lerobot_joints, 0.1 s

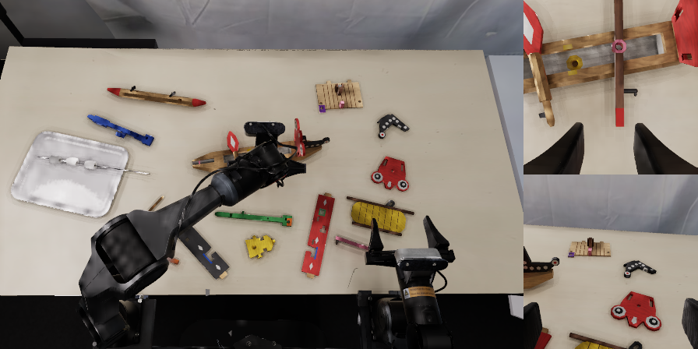R joints -1 0 -1 1 21 -5, 175 -293 183, 97 0 -24, 2 -100 8, 97. L joints -52 115 -92 16 59 -57, 322 -26 126, 34 -4 -94, -4 -100 3, 31. Camera 7 2 933, 34 -2 -94, 0 -100 2
{"right_j1.pos": -0.6, "right_j2.pos": 0.3, "right_j3.pos": -1.3, "right_j4.pos": 0.6, "right_j5.pos": 21.3, "right_j6.pos": -4.6, "right_grip.pos": 100, "left_j1.pos": -52.5, "left_j2.pos": 114.7, "left_j3.pos": -91.8, "left_j4.pos": 16.3, "left_j5.pos": 59.3, "left_j6.pos": -56.8, "left_grip.pos": 32}

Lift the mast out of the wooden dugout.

{"right_j1.pos": -0.6, "right_j2.pos": 0.3, "right_j3.pos": -1.3, "right_j4.pos": 0.6, "right_j5.pos": 21.3, "right_j6.pos": -4.6, "right_grip.pos": 100, "left_j1.pos": -53.7, "left_j2.pos": 116.6, "left_j3.pos": -93.8, "left_j4.pos": 17.1, "left_j5.pos": 60.7, "left_j6.pos": -58.6, "left_grip.pos": 31}
